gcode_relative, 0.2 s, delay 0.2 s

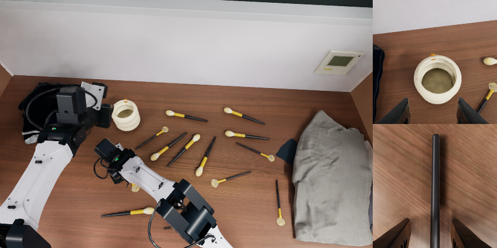R 326 183 15, 20 21 -96, 60 -80 -6, 35. L 472 226 232, 76 -11 -64, -15 -99 0, 41. Camera 65 -45 903, 47 0 -88, 5 -100 2

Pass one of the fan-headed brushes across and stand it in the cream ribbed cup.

T1 G91 G1 X-0.1 Y0.6 Z0.4 A0.0 B0.0 C0.0 S34.5
T2 G91 G1 X0.0 Y0.0 Z0.0 A0.0 B0.0 C0.0 S40.1
